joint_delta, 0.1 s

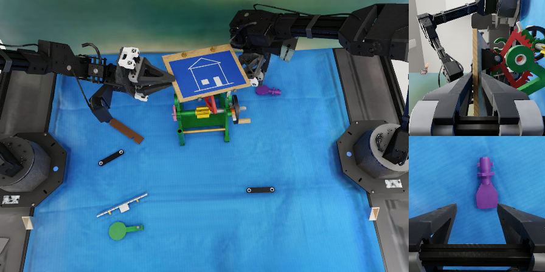R joints -37 30 0 -6 85 166, 249 -184 57, -15 -40 -90, -93 36 -1, 50. L joints 45 6 46 63 -72 56, 145 71 211, -23 -97 1, 0 -1 -100, 7. Camera -207 3 771, 36 -1 -93, -3 -100 0

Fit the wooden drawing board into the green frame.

R519501492502504498500 L500500500497505503493
